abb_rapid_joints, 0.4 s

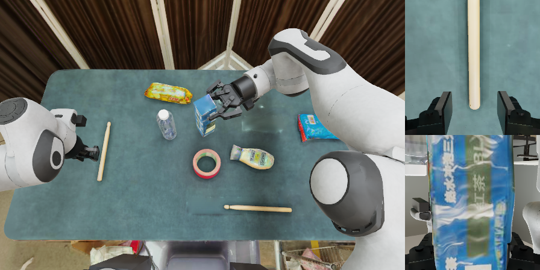R joints -18 50 23 -83 50 75 2, 551 -32 230, -55 83 -7, -83 -56 -3, 44. L joints 16 -5 -2 -153 0 148 -34, 402 352 124, 0 -1 -100, 6 -100 0, 38. Camera 220 -35 847, 37 2 -93, 7 -100 1
T_ROB_R: MoveAbsJ [-18.3,50.0,22.7,-82.8,50.0,75.3,1.9], vmax, fine, tool0;
T_ROB_R: g_MoveTo 44.3;
T_ROB_L: MoveAbsJ [16.3,-4.6,-2.0,-153.1,-0.4,148.3,-34.1], vmax, fine, tool0;
T_ROB_L: g_MoveTo 38.2;

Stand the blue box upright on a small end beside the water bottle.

T_ROB_R: MoveAbsJ [-18.0,63.8,23.2,-70.0,51.4,69.1,7.6], vmax, fine, tool0;
T_ROB_R: g_MoveTo 4.2;
T_ROB_L: g_MoveTo 38.3;
